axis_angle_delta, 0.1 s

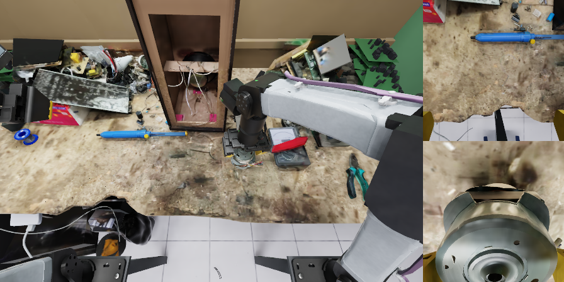R 312 -107 74, -1 -1 -100, 9 -100 1, 76. L 275 356 302, 44 -2 -90, 1 -100 3, 91. Camera 52 -8 556, 53 0 -85, 0 -100 0

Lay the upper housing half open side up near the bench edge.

right position: -0.3 0.0 4.1; rotation: 0.59 -0.62 0.51 2.5; gripper: 3.5
left position: -0.1 -2.8 -1.3; rotation: -0.96 0.21 -0.21 9.4; gripper: 8.6
